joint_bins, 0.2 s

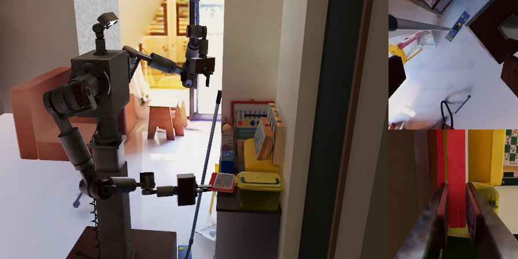R joints 108 -94 -144 -56 -104 38 32, 505 -40 30, 96 27 -1, 1 0 100, 12. L joints -152 -62 125 -115 -84 136 -30, 423 412 432, -5 -1 -100, -68 -73 4, 84. Camera 617 -1711 945, -10 93 -34, 99 11 0

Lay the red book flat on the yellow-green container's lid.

128 128 128 128 128 128 129 0 128 128 128 128 128 128 128 255
